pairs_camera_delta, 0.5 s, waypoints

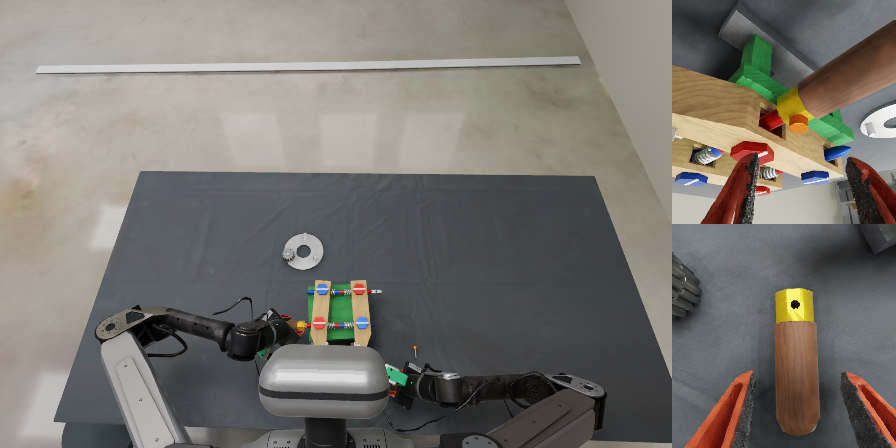R 164 447 1074, -44 26 86, 40 -80 45, 46. L -111 274 1044, 36 8 93, -71 -62 33, 47. Camera 1212, -2 -50 -87

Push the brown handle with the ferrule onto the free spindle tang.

R: position x=-19 y=+11 z=+35 rotation rx=+0.0 ry=-0.5 rz=-0.8 grip=-1 | L: position x=+31 y=-69 z=+24 rotation rx=-12.9 ry=+1.7 rz=+6.6 grip=+3
